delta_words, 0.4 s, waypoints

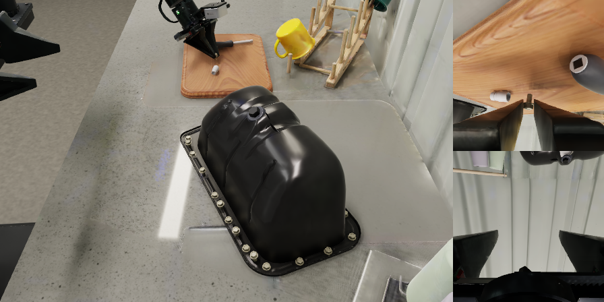R -220 247 449, 100 10 1, -2 4 100, 86. L -33 502 972, 55 72 -41, 52 9 85, 11. Camera 545, 0 64 76, 100 0 0

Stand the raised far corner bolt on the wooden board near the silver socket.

L right 2 up 2 tipright 1 close 6
